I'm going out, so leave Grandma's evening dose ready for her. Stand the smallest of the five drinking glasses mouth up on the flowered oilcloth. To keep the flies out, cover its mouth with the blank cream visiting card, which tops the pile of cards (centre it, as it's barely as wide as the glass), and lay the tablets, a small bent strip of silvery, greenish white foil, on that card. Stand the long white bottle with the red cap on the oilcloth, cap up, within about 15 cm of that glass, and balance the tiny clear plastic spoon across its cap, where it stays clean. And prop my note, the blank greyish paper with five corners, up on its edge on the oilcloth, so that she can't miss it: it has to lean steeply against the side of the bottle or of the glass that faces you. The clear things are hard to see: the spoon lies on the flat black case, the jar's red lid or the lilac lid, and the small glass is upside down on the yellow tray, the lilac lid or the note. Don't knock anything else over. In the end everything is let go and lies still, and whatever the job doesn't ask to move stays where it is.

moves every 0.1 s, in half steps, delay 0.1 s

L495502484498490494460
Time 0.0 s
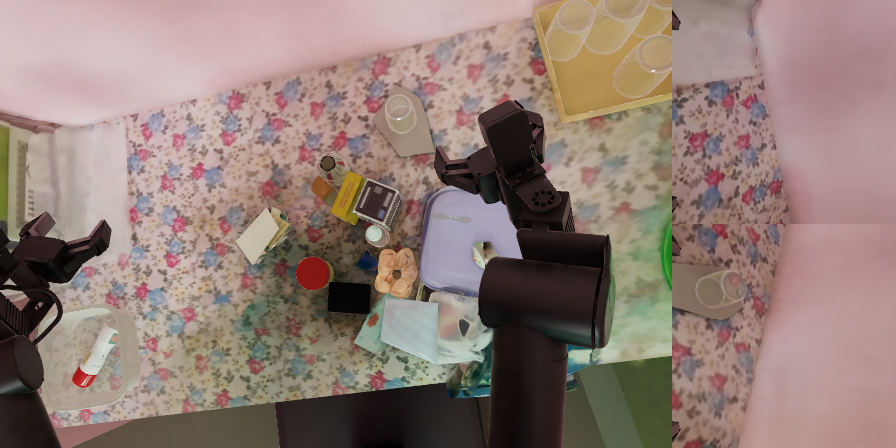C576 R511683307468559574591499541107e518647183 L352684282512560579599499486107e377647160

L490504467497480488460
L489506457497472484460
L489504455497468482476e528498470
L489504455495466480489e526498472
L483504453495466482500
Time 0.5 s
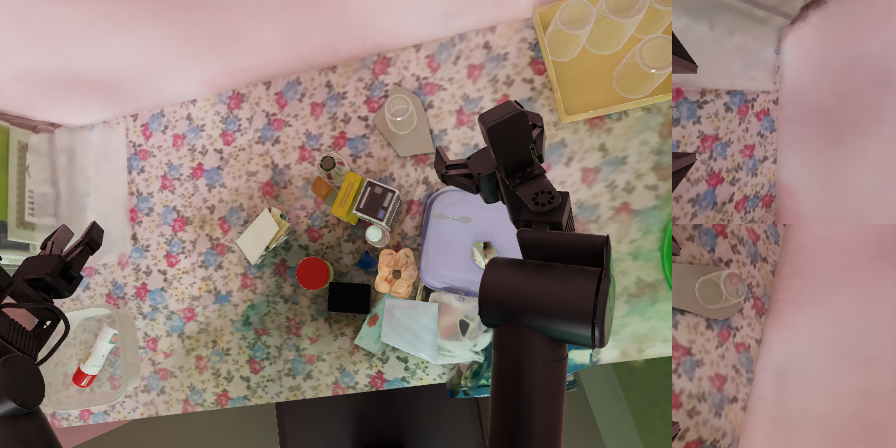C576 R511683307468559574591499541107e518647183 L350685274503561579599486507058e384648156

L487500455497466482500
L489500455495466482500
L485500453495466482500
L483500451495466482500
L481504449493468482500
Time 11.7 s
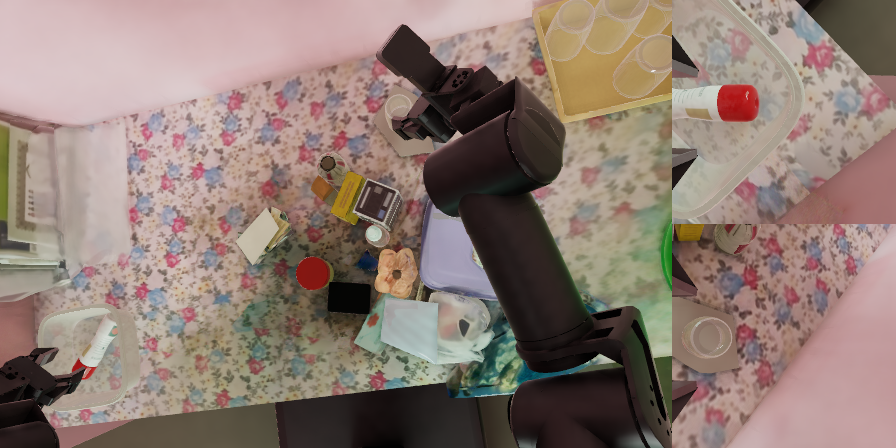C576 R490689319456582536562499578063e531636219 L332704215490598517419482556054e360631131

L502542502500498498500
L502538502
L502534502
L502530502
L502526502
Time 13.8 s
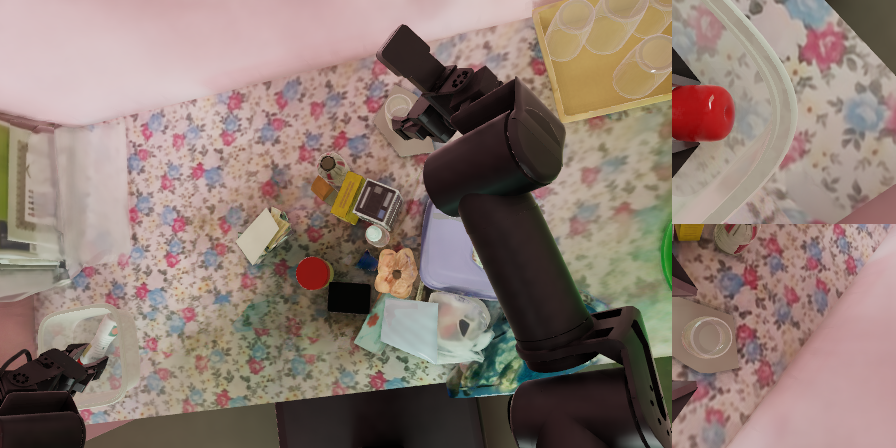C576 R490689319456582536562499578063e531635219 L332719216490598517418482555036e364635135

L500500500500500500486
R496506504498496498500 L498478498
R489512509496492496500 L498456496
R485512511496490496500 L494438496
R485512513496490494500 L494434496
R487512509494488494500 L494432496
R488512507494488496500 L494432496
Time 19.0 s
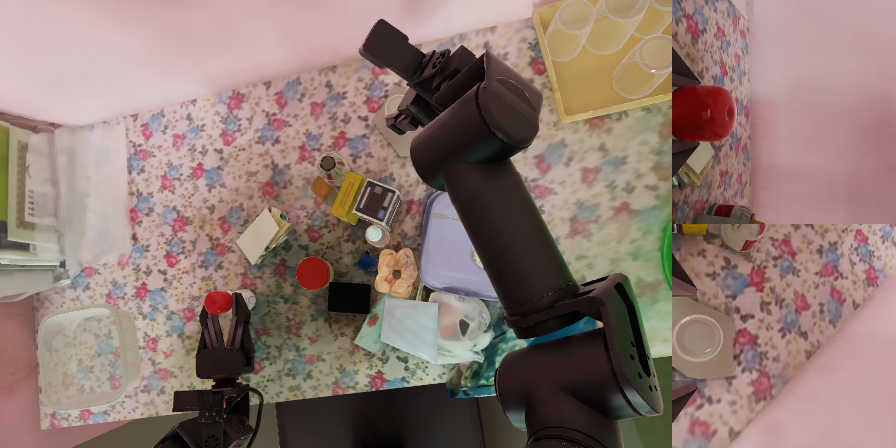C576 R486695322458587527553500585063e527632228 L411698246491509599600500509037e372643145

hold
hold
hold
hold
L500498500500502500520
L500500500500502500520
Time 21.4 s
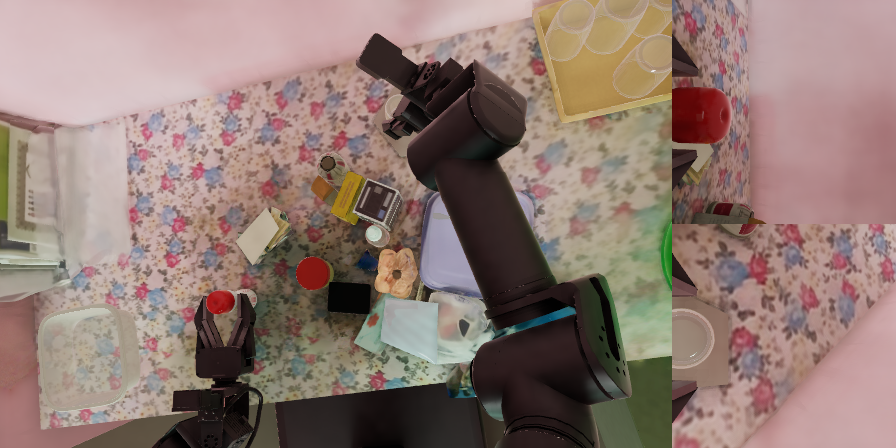C576 R483706323458587526552500585063e521632230 L411697246492509599600500508055e372643145

R496514502
R496512502
R498506502
hold
hold
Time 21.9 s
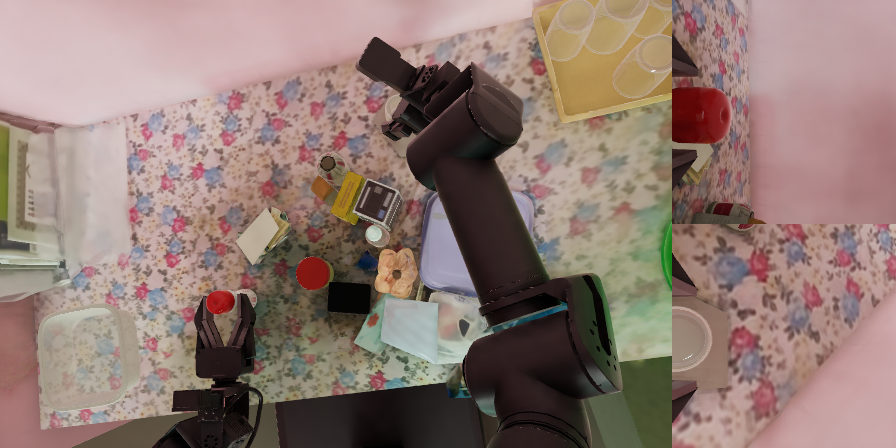C576 R483709324458587526552500585063e520632231 L411697246492509599600500508055e372643145

hold
hold
R500500500500500500473
R500500500500500500473
R500500500500500500481
R500500500500500500489
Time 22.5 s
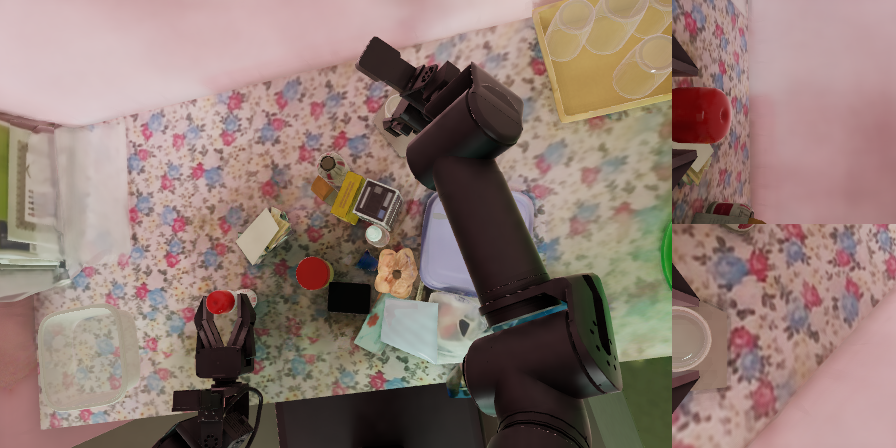C576 R483709324458587526552500585048e520632231 L411697246492509599600500508055e372643145

R500500500500500500489
R500500500500500500489
R500476500 L501498478500500500514
R500454498 L505498458500500500514
R497436492501496510490 L503496452498502498510
R495432484501492518490 L499492458
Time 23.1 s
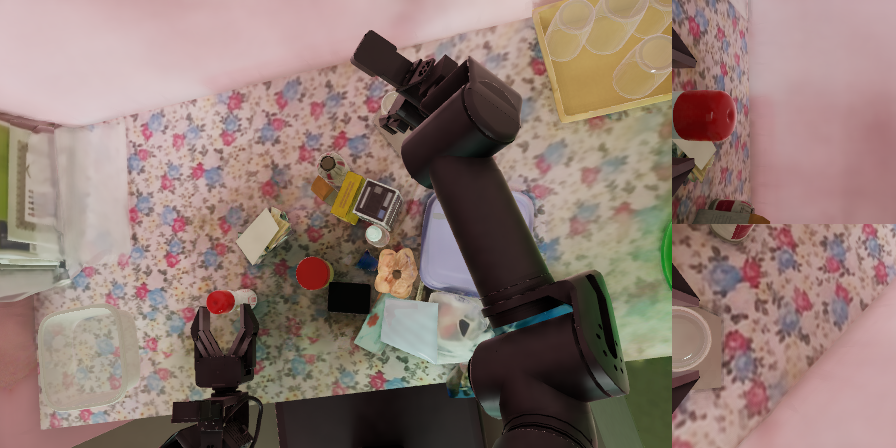C576 R481703323456586526552501586049e522632230 L411697242493509599600500507068e371641143

R499440482501494516490 L496488466500502496500
R488432465501494520490 L499470478499510484500
R474420444498490528490 L503452490498518474500
R470422430500488530490 L506442500500520470500
R469430424500490530490 L512442505500522470500
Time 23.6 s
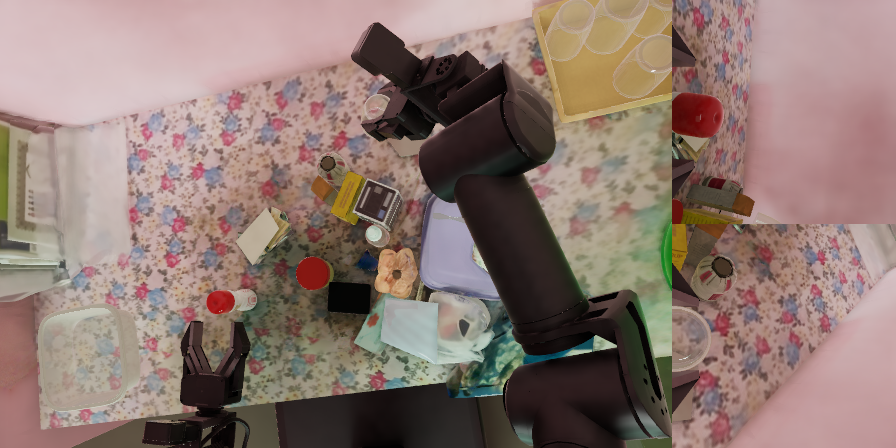C576 R475684314437575521543511589049e530634222 L411689237503510599599486499069e363637139

R471442426498490530490 L513442509500522470500
R472450432498490532490 L513442511500522468500e456476503
R478458440500490532490 L517442513500522468500e461478508
R476464444500488530490 L517442513500522468500
R475466446498488530490 L521444515500522470500
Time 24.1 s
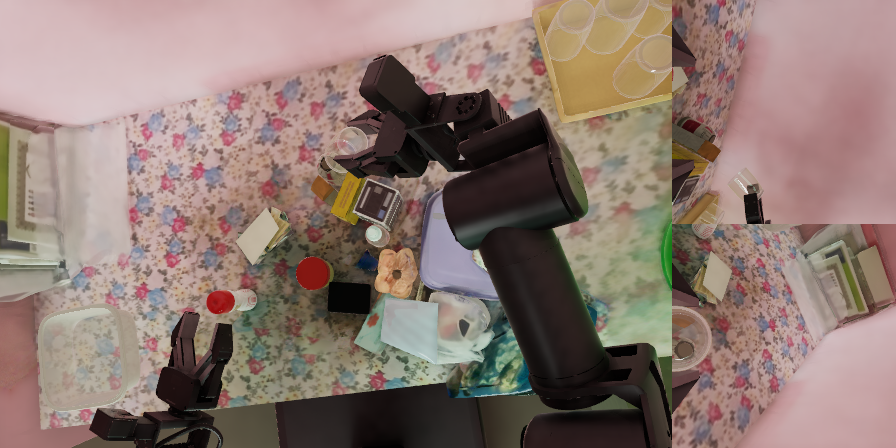C576 R467670297417554513529522593049e533639209 L415676239525507597588457481069e352631140

R475464446498490532490 L521442517502522470500
R475466446498490532490 L525444516502522468500
R476466444498490530490 L525446516500522468500
R475466446498490530490 L529446516500524470500
R475464446498488532490 L529446518500524470500
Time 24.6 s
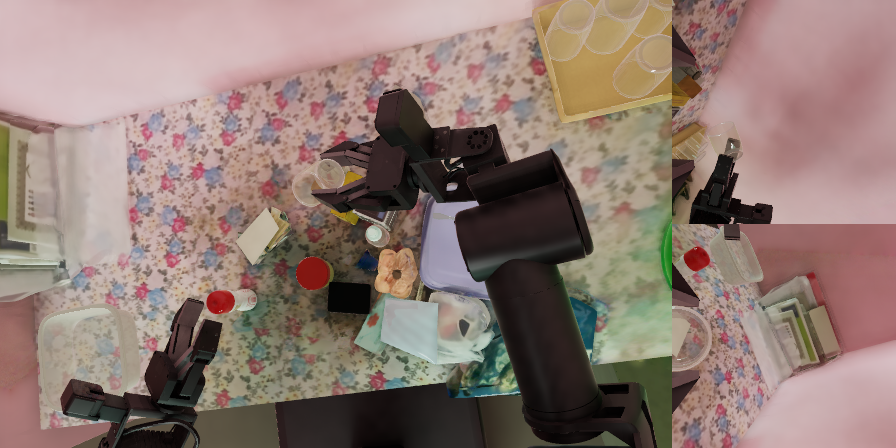C576 R460660284404529503512529595049e531642200 L420662243544497590567434466069e344628146

R475466448498488532490 L533448516500522468500
R477468452500490532490 L537450516502522468500e499504516
R481472457498490532490 L535458512500522468500e503508514
R483474459498490532490 L529464512500520468500
R482472461498490532490e497502486 L528472508500520470500
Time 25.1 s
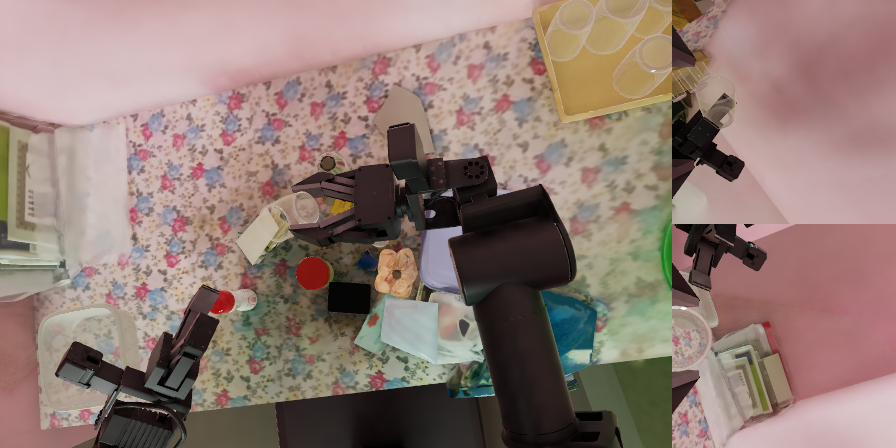C576 R454651272400500493493531595048e526645193 L428651246558483579537418456069e341627151

R482472461498488530490e503500490 L526478508500522470500
R484480463499490522490 L520486505502518474500
R486480469499492518490 L512494505501512482500
R488482473499494516490e508498493 L510498503499508488500
R491484477499496512490e518494497 L510498503499506490500
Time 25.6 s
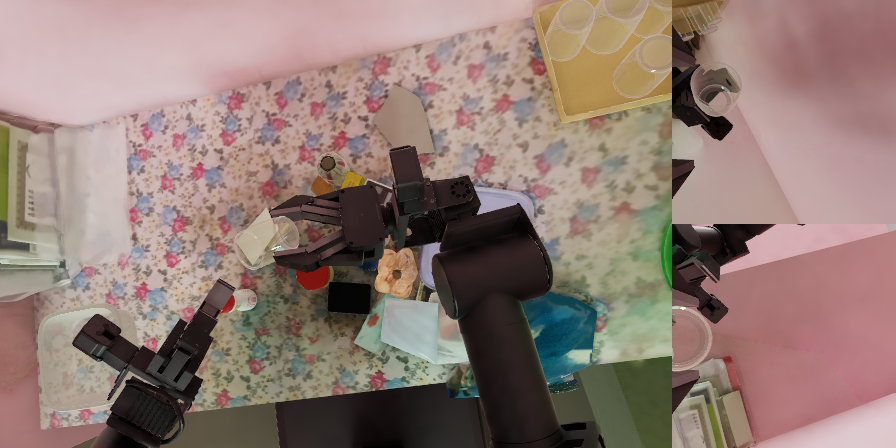C576 R450644264404478485479528594048e524646190 L433647247564469570510413452069e343630155

R495494480498496506490 L508498501501506492500
R495492484499496508490 L508498503
R495490488499496510490 L506498504
R495490488499496510490e510496505 L508498505
R495490488499496510490e516494505 L508498505500502498500
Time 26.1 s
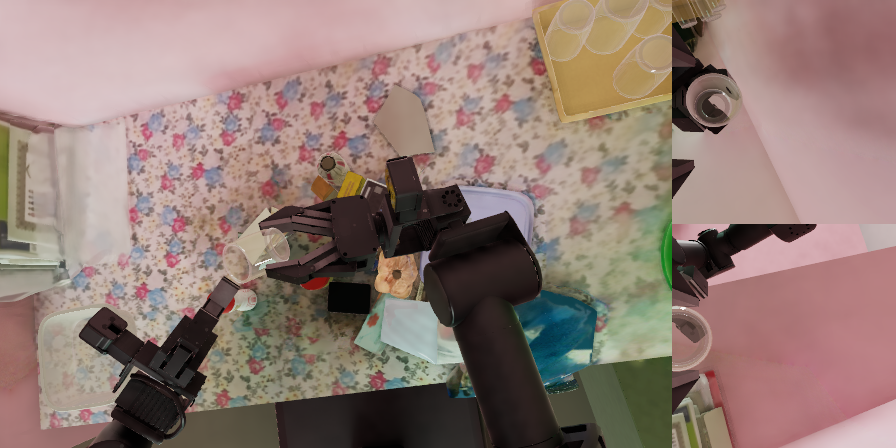C576 R448641260406469483474527593048e525646189 L434646247565466568505413452069e343631156

R497494488500496506490 L508498505
R496496494 L506500502
R500496498
hold
hold
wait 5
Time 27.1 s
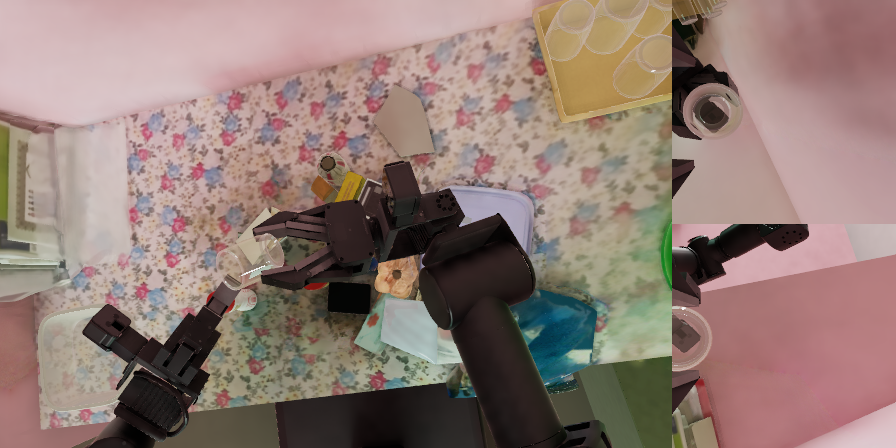C576 R447640258408466481471526592048e527645189 L435646248565465568504413451069e344632157

L507496512
L517490523
L520486527
L518486525
L519488523
L517488519
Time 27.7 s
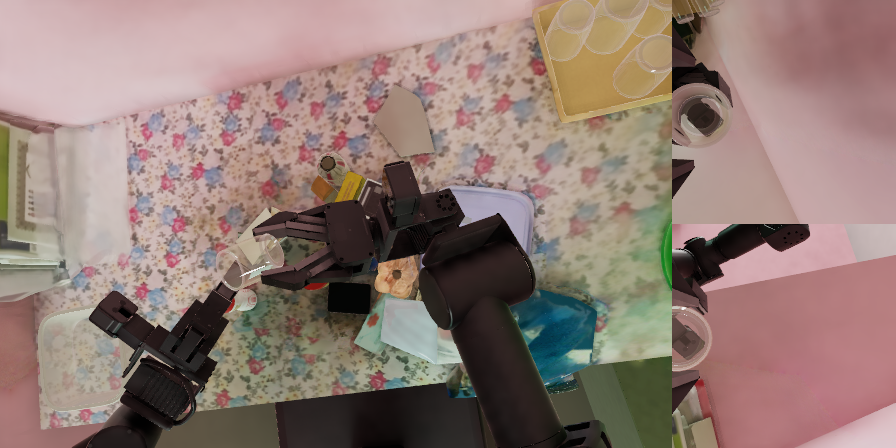C576 R447640258408465481471526592048e527645189 L440644254565466568504413452069e347634160

L509492511
L507494508
L509496511
L509494511
L509494511
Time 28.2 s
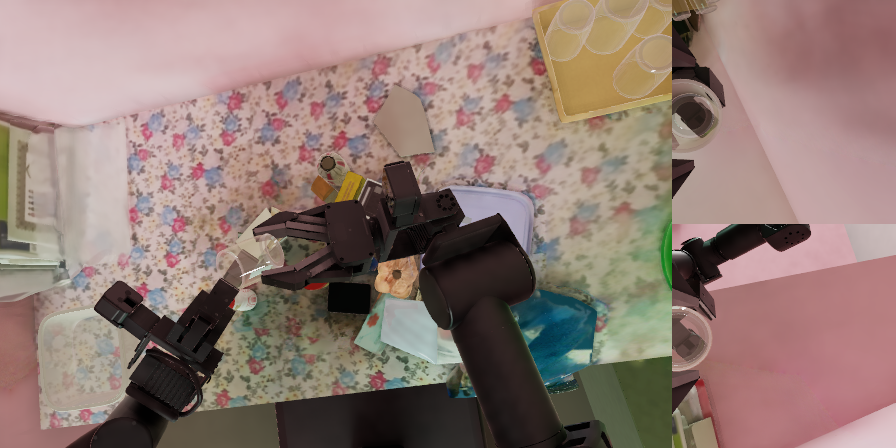C576 R447640258408466481471526592048e527645189 L442642256565465568504413452069e349636162

L509494511
L507494508
L504496504
hold
hold
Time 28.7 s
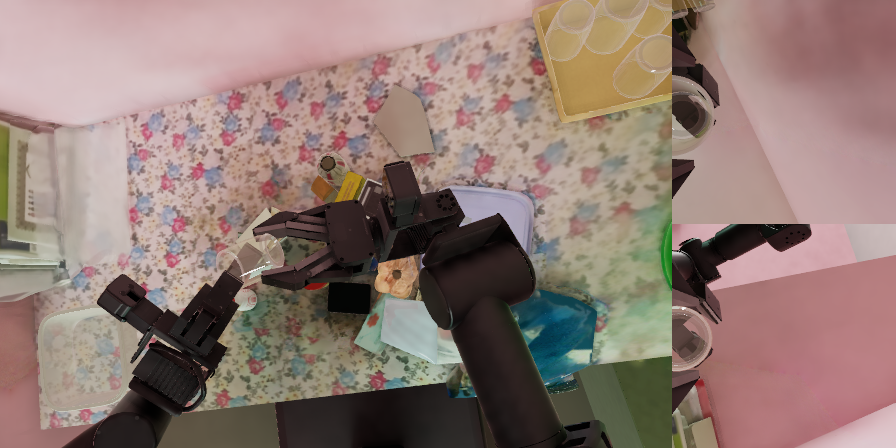C576 R447640258408466481471526592048e527645189 L444641258565465568504413451069e350637163

hold
L500500500500500500473
L500500500500500500473
L500500500500500500481
L500502500498500500491
L500502500498500500491
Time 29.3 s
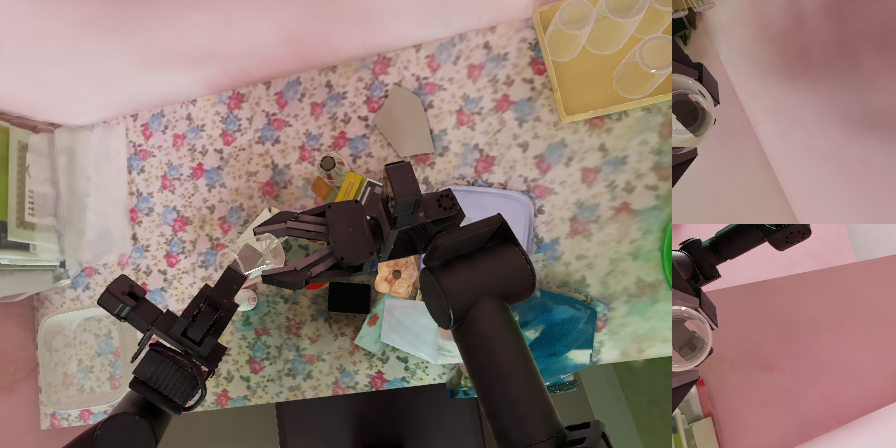C576 R447640258408466481471526592048e527645189 L444641258565465567504413451052e350637163

L500502500498500500491
R500500498502500502517
R500500498502498500517
R498502500500498500513
L498496498
hold
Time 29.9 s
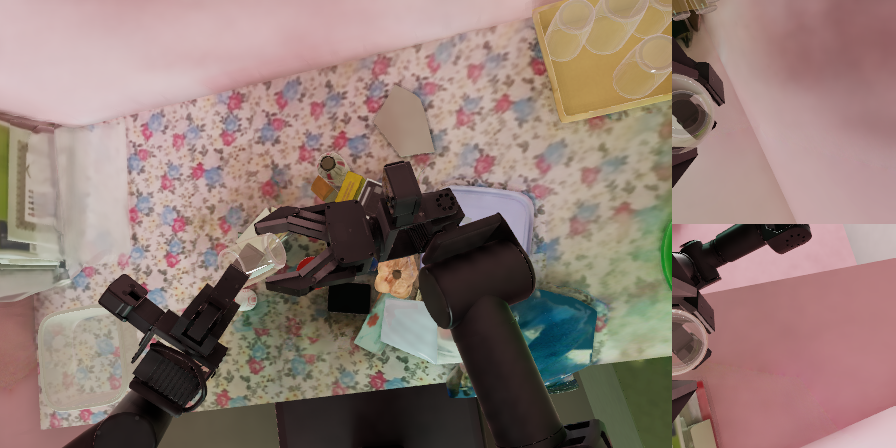C576 R448640258408465480470525592063e527645190 L444642258565466568504412453052e350637163

hold
L500496500
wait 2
R520508503500500500535
R542516509500500500535
R557524518498502498525
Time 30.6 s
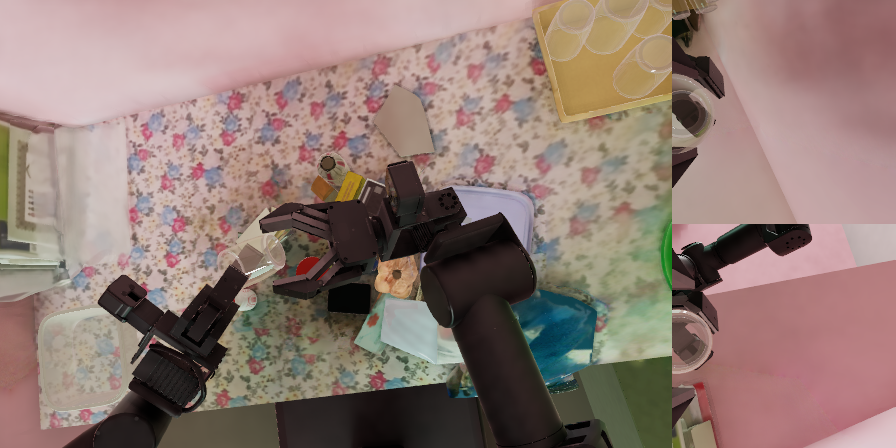C576 R450641258409465479470525592081e527645190 L444641258565466568504412452052e350637163

R561526522498504498508
R554532536499512490500e535486514
R545540547499518482500e537484512
R537544550500520476500 L501520492499502512490
R533544552498524476500 L499540484498504524490
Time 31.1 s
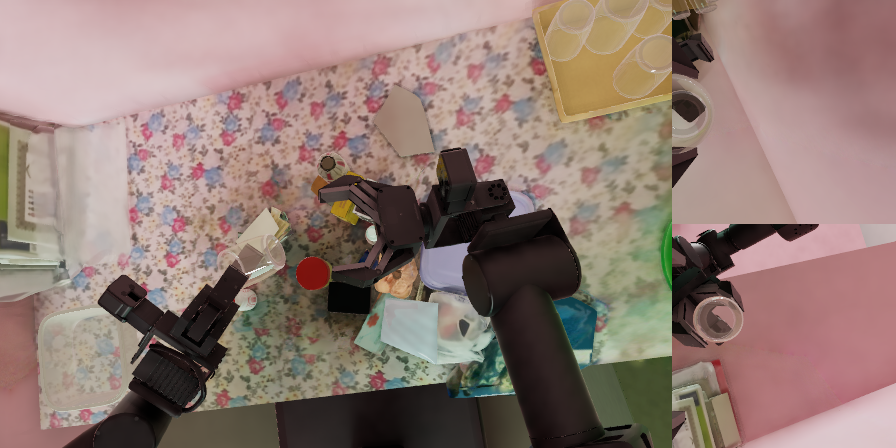C576 R462649266405473488480528594098e533642192 L444642258566467568505412452052e349636163

R533542554498526476500 L497556478494508534490
R531546552498524476500 L500558476494508538490
R529548550498524476500 L498554476495508540490
R529546552498524476500 L498554474494508538490
R527546552498524476500 L496554476494508538490
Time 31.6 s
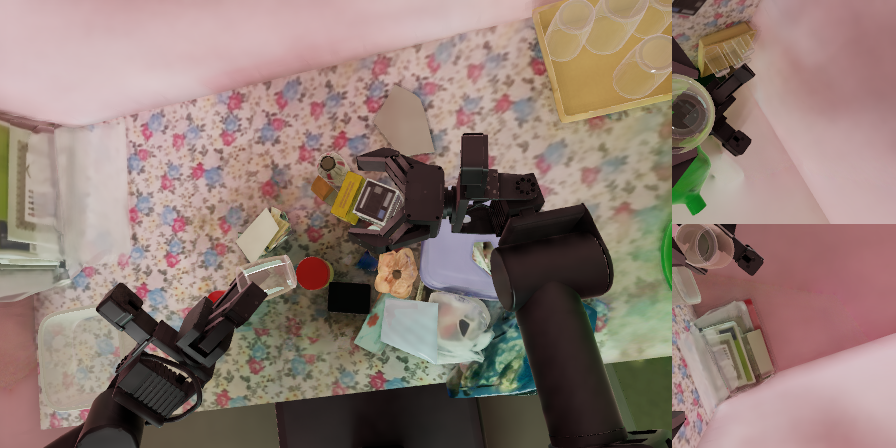C576 R468661280401494510508531595098e536641193 L444655252576491564529416455052e342631163

R527546554498524476500 L498556474495508540490
R525546554500522476500 L498554474495508540490e482482497
R525546554500522476500 L498554474494508538490e486486497
R525546554498524476500 L494554476494506538490
R523546552498524476500 L496554474495506540490
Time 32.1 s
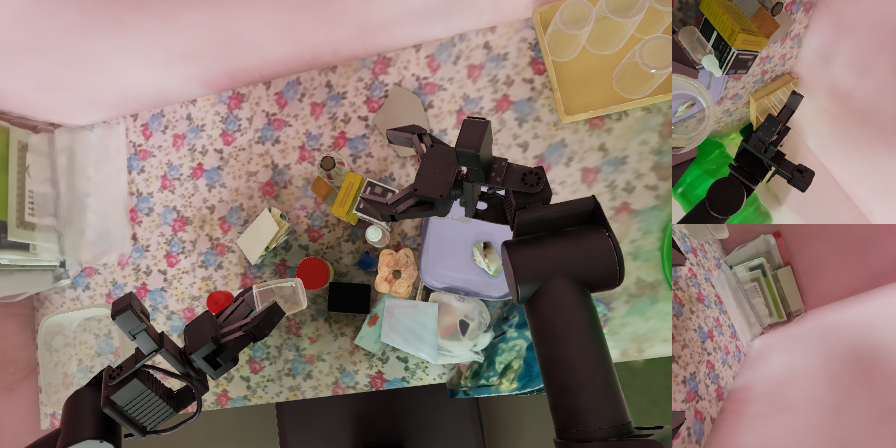C576 R474673293406516531534528590098e537641195 L443669245578522559554428456052e337627164

R521548549500524476500 L498552476495508540490
R519548549497524478500 L497552478496508538490
R515550547497522478500 L495552480496508538490
R515548549499522478500 L497554480496508538490
R515548545497524478500 L501552484496508538490
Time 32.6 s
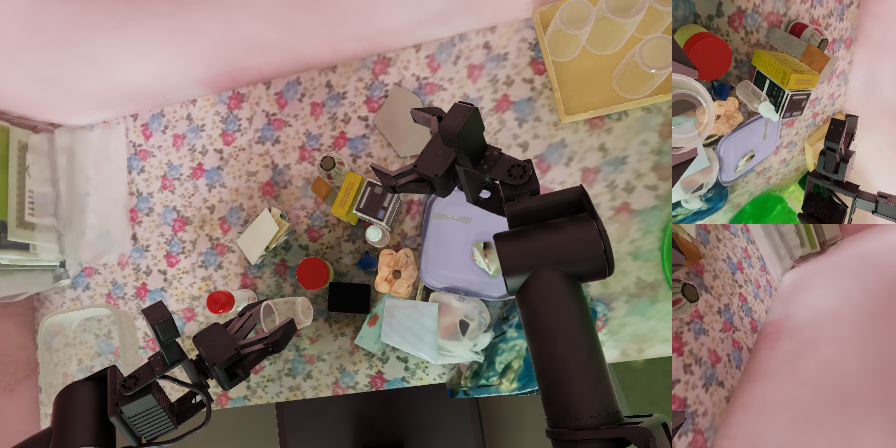C576 R480686306421535550558519579098e535641197 L442684239568552552573449455052e336626167

R513546541497524478500 L503550486496506538490
R510540535497522478500 L503544490496506538490
R508538531497522478500 L503542492496508536490
R506532528499522478500 L504536498496508536490
R504530524499520480500 L502538498496508538490e546536529
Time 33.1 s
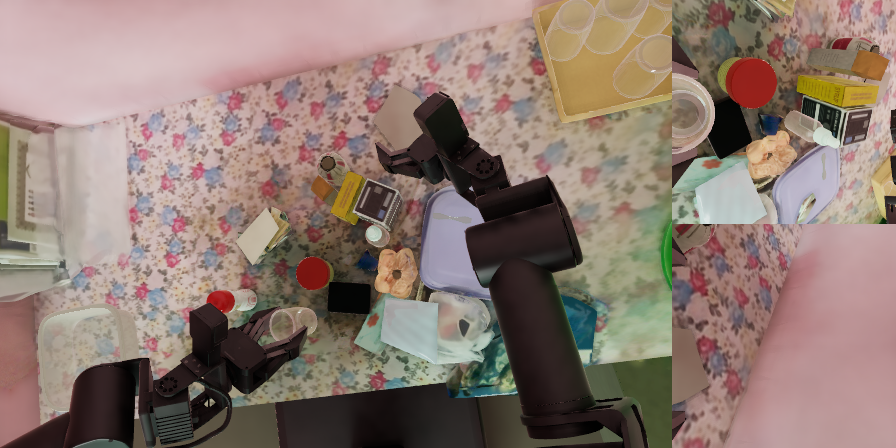C576 R484698316443551564577506564098e530643200 L441697235548575545584475452052e342631174

R503528520499512488500 L504532500496508538490e554536530
R503526520498506494500 L502530502496506538490
R507526518 L504526506496504526490
R505520514 L506522506499504514490
R503516508 L500518502499502508490
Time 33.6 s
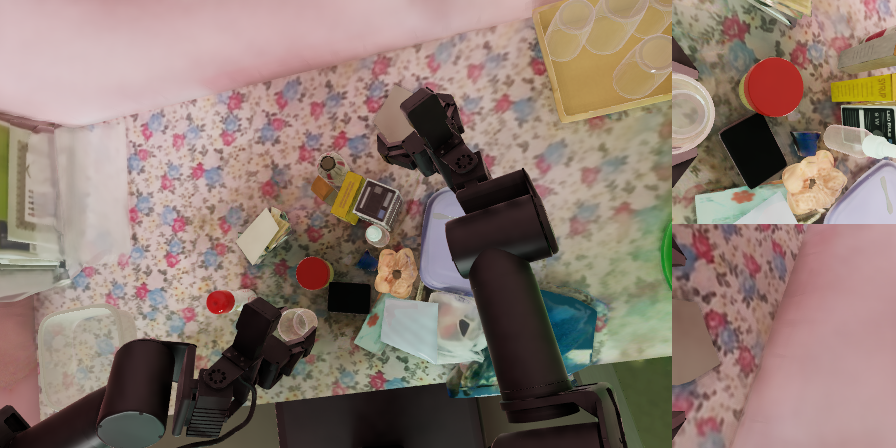C576 R485705321453556568582500558098e525643204 L441705235527588540585497448052e353638181

R502512506 L498516500
R502512506 L498516500
R504514506 L498516500
R502514506 L500516500
R497512508 L498518500
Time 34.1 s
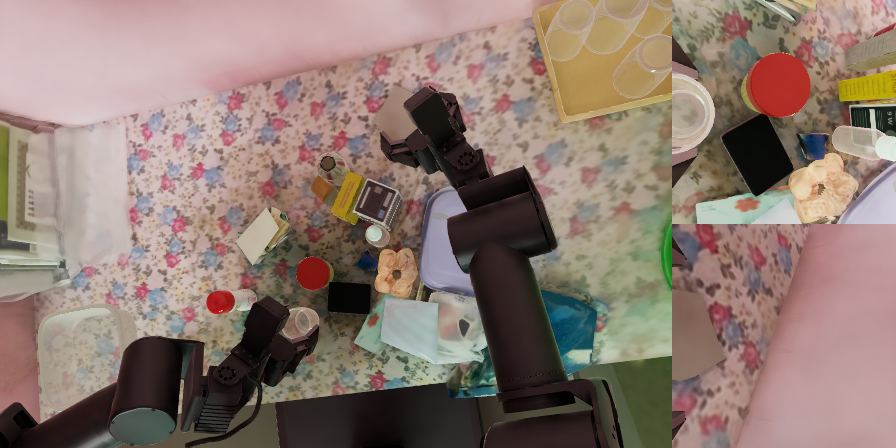C576 R486709322453556568582500558098e524643207 L441709235525588540585499447052e354639181

R498510506e505494514 L498516498
R498504504e509494509 L498510498
R506502500 L500504498
R504500500
R504500500
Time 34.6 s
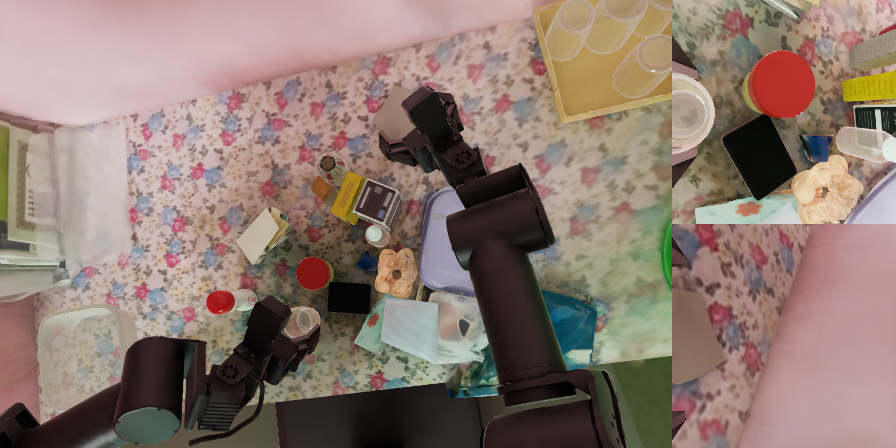C576 R485710323452556567582500558098e524642209 L441711235525588540585499447052e355639181

R504500500
R504500500
hold
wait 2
L500500500500500500515
L500500500500500500515
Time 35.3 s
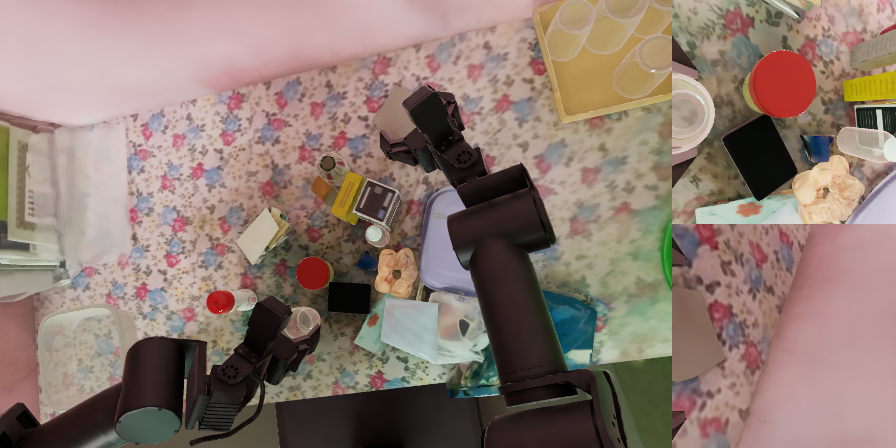C576 R485710323453556568582500558098e524642209 L441711235525588540585500447053e355639181

L500500500500500500512
hold
hold
hold
L493480492
L487460481
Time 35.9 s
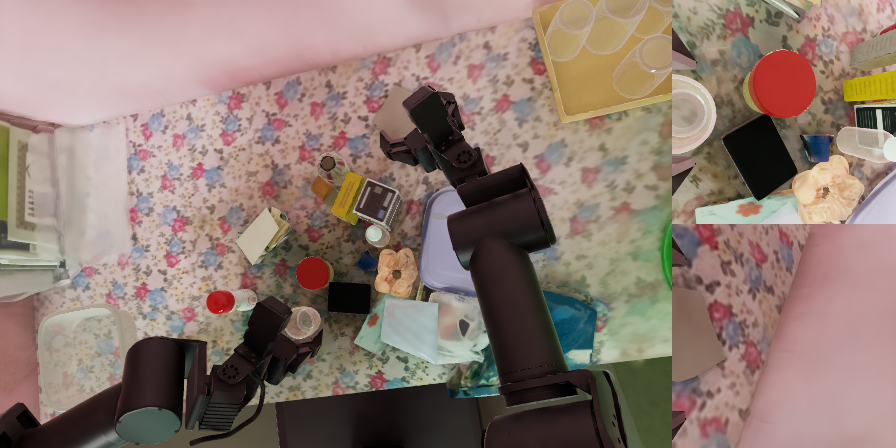C576 R485710323453556568582500558098e524642209 L441710234525588539585499447065e355639182

L495444490498500502500
L502438498
L508440533496504504500
L503450554492506507500
L493460580491504509500
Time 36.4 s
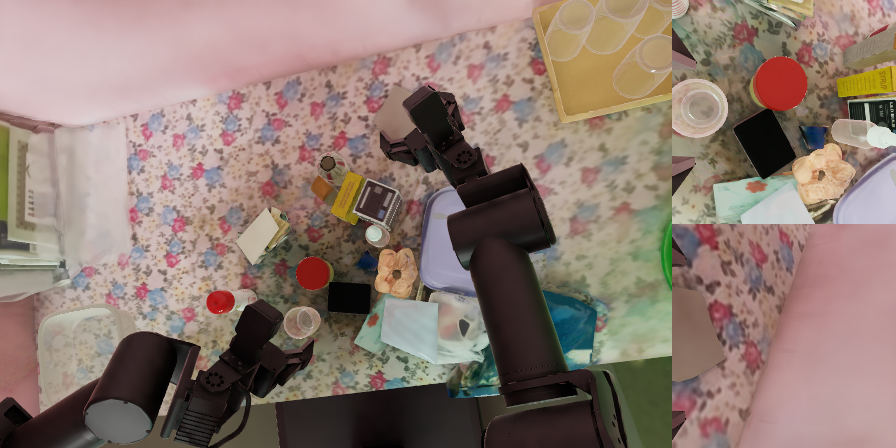C576 R485710323453556568582500558098e524642209 L440698233523591533584499445065e355638185

L487470583491504509500e535494572
L481478585491504509500e527484576
L479484581489502509500
L471490580491502511500
L471492578491504509500
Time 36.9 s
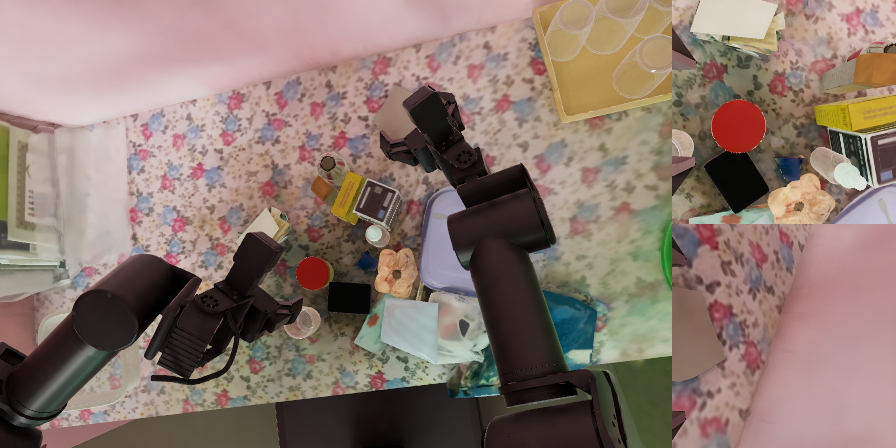C576 R485710323453556568582500558098e524642209 L436693250516596522581500442065e362635203

L469496570489504509500e503442584
L468500566489504511500e501436582
L462504562491506513500
L466504554489504511500
L471508542489504511500
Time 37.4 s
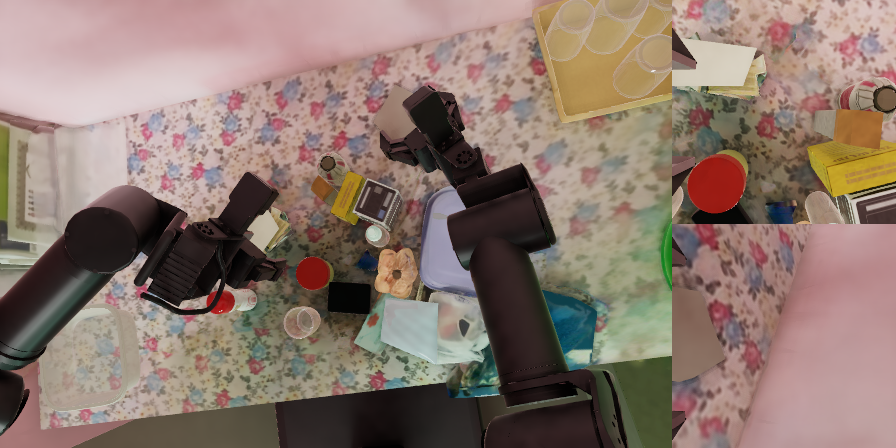C576 R485710323453556568582500558098e524642209 L429695264509599510579500438065e365624220

L471510538489504511500e519446553
L474514528489504509500e515444551
L468512530491506511500
L473514520495504508500
L481512511
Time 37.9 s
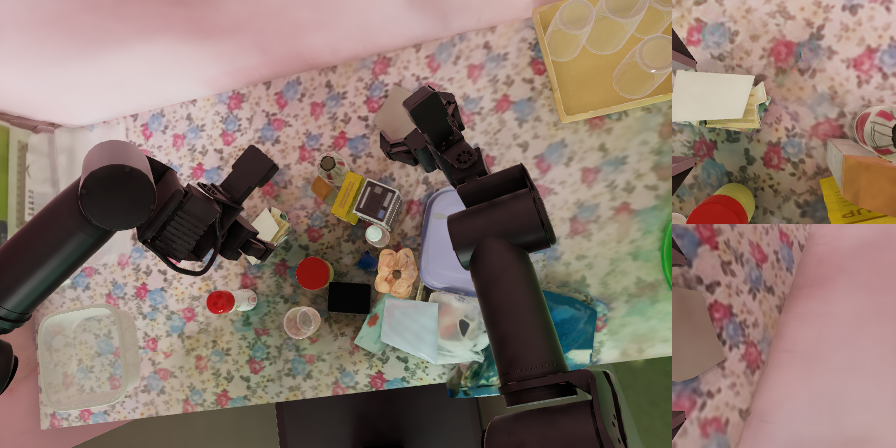C576 R485710323453556568582500558098e524642209 L423699271501600500576499435065e370614230

L486510505e491476511
L488508503e489472513
L482506507
L486508503
L490512501
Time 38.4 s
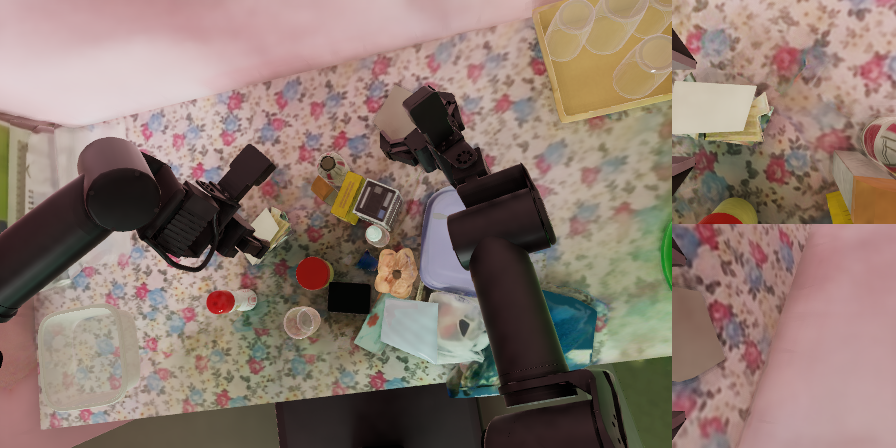C576 R485710323453556568582500558098e524642209 L420701271500600500576500435065e369610232

L492512499e498486506
L494510498e497484508
L492502503
L498498504
hold
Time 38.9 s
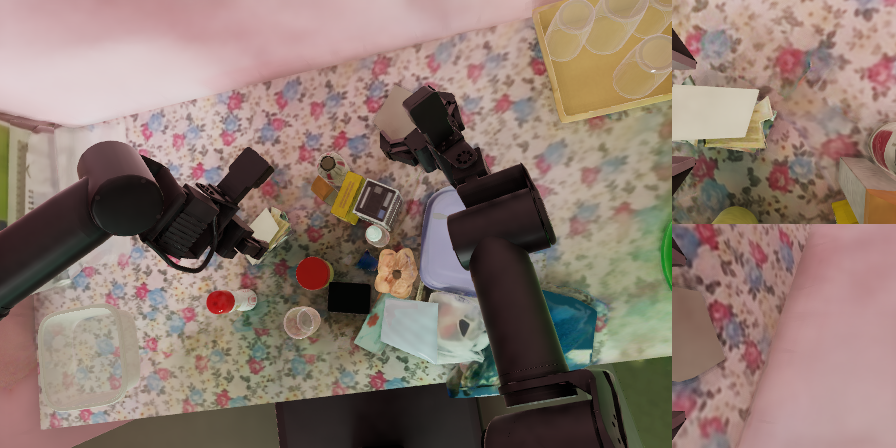C576 R485710323453556568582500558098e524642209 L418704271500600500576500435065e369609233

hold
L500512502
L502526502
L500530500
L500528498
L500518498
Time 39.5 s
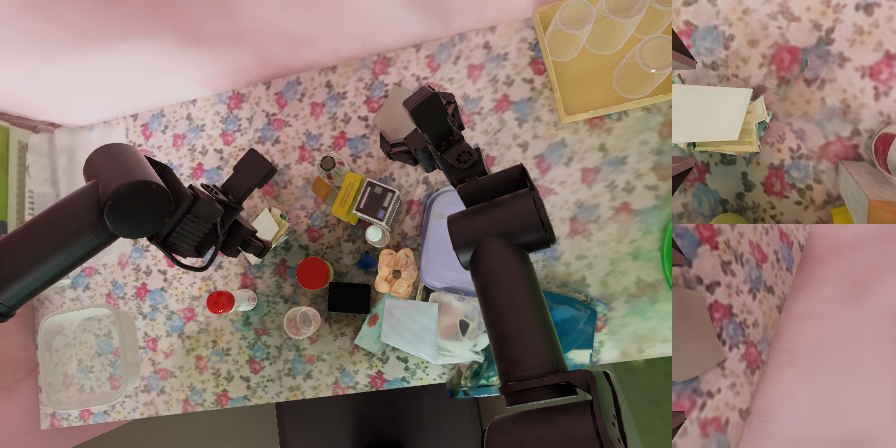C576 R485710323453556568582500558098e524642209 L419708272500600500576500435065e370610233

L500516498
L500516500
L498516498
L500516498
L500518498e512500503
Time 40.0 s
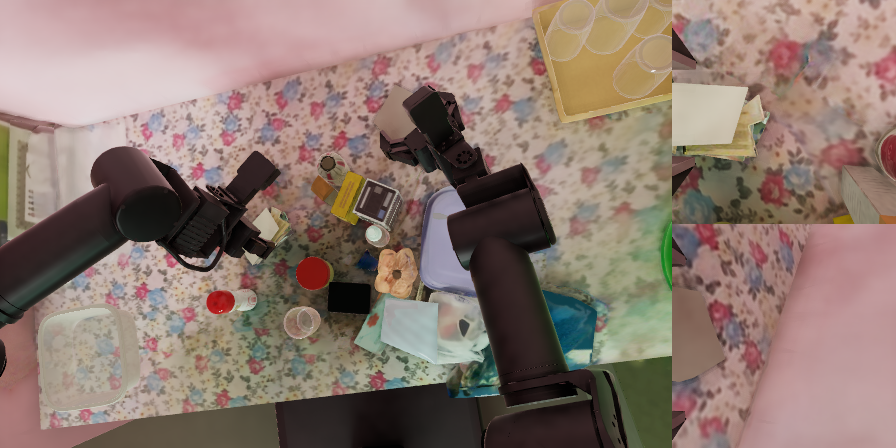C576 R485710323453556568582500558098e524642209 L419711272500600500576500435065e371611232

L500514498
L498506502
hold
hold
hold
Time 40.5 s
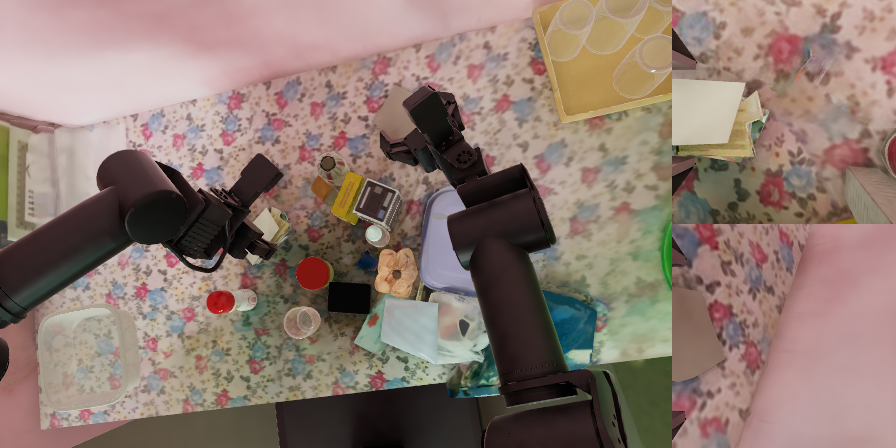C576 R485710323453556568582500558098e524642209 L419714271500600500576500435065e373611233

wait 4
L500500500498500500479
L500500500498500500479
L498500500500500502485
L498500498500500502494
L500500498500500500495
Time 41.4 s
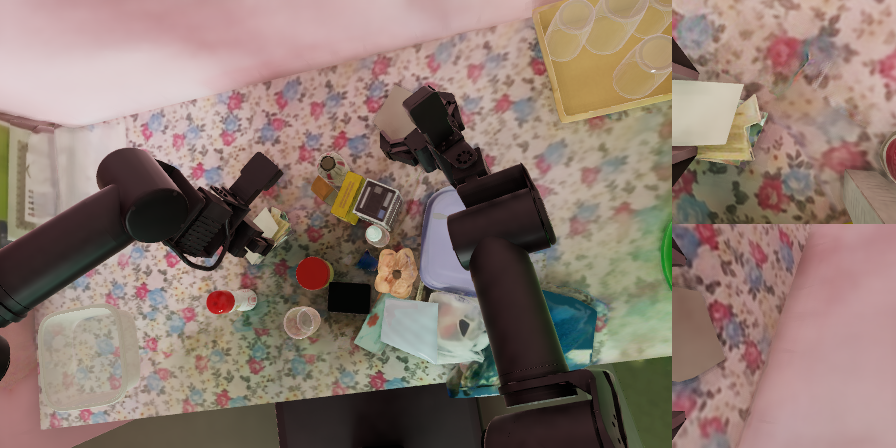C576 R485710323453556568582500558098e524642209 L418714272500600500576500435050e373611233

L502500498500500500495
L502500498500500500505
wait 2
L508478499
L514458499
L535436488500506498500
L552424473500512498500
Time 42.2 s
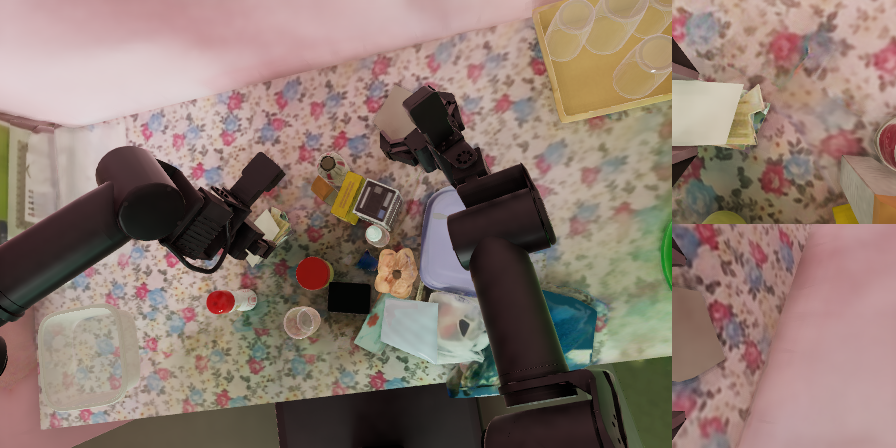C576 R485710323453556568582500558098e524642209 L421708270499600499576500435050e372610233

L551436461502514498500
L539452456502514500500
L527466448500512500500
L526470442500512500500
L520476437500512500500e482488499
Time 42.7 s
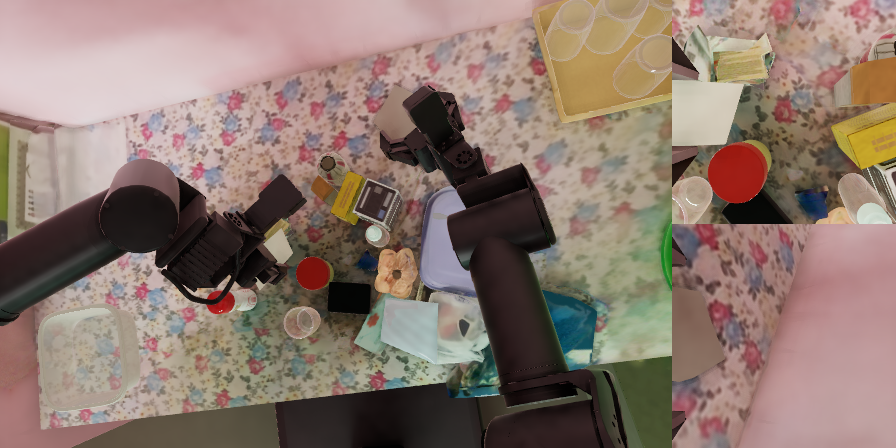C576 R485710323453556568582500558098e524642209 L431695259499600499568500427050e370609233

L518480435500514500500e484488501
L508484442502514500500
L508488442500514500500
L502494442500512500500
L501498446500512500500
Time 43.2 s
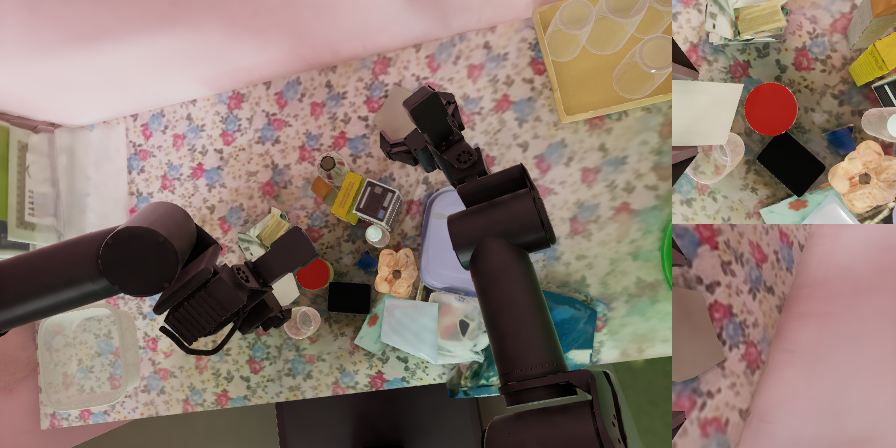C576 R485710323453556568582500558098e524642209 L435690244500600500559500419050e367608232

L495504452498512500500
L495508456500514500500
L490514463500514500500
L488516465500512500500
L486516475500506500500
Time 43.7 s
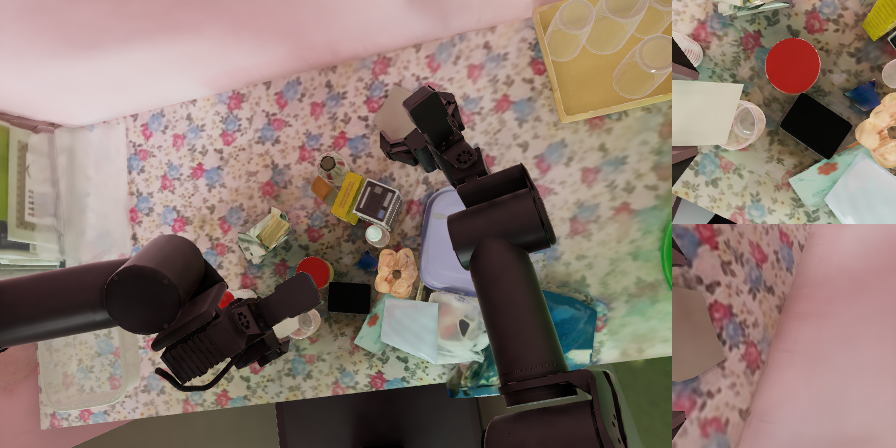C576 R485710323453556568582500558098e524642209 L434692233500600500549500413050e365611230

L487516479
L491512487498502500500e494496500
L491512489e496494502
L488510499
L488510497
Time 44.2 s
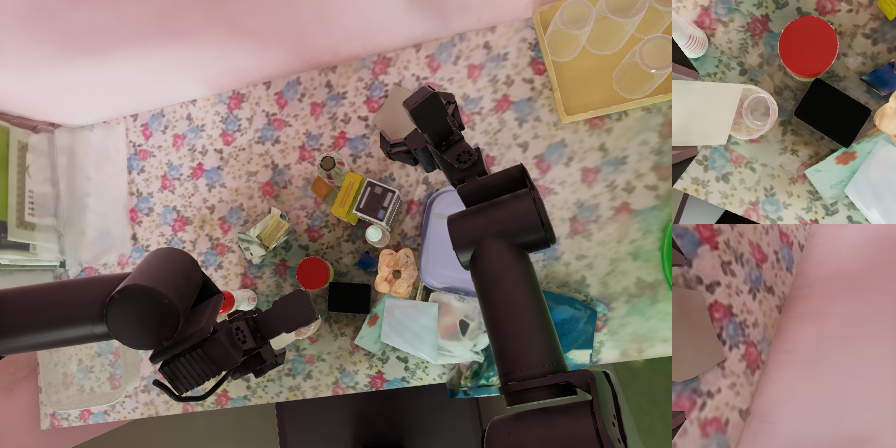C576 R485710323453556568582500558098e524642209 L432695229500600499547499412050e362612229

L492512495
L492514493
L494512496
L496506498
hold
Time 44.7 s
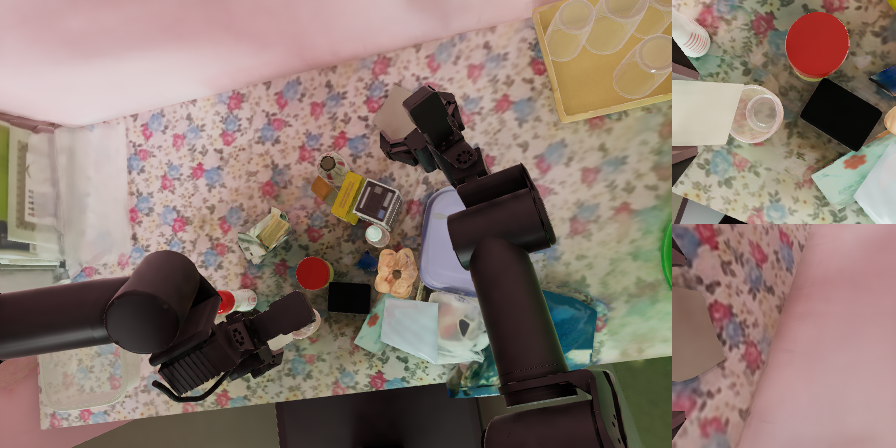C576 R485710323453556568582500558098e524642209 L430697228500600499547499412050e362613228

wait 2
L511506509
L527510516
L533512518
L531512518
L527512516
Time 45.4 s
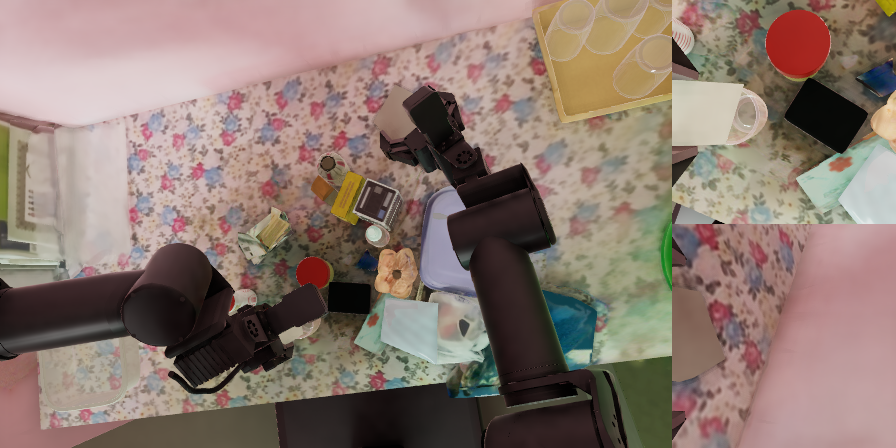C576 R485710323453556568582500558098e524642209 L435700231500600499547499412050e366613229

L523510512
L516508507
L510510505
L508512505
L508512505
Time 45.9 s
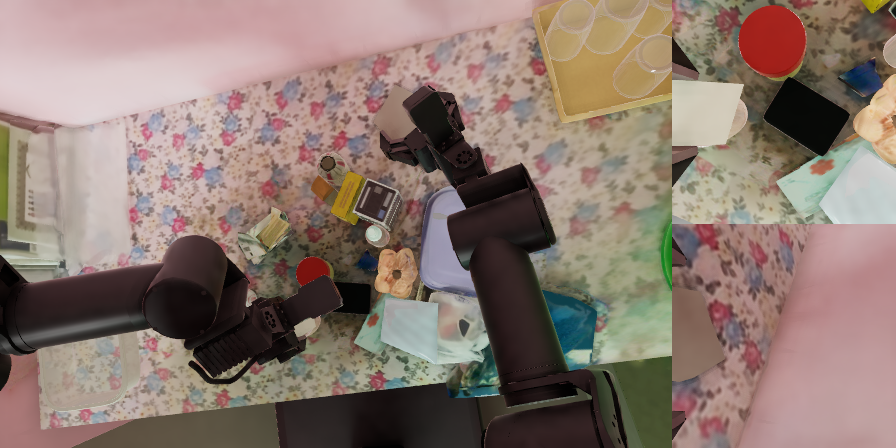C576 R485710323453556568582500558098e524642209 L439702233500600499547499412050e371614230

L506512502
L502514500
L500512498
L500508498
hold
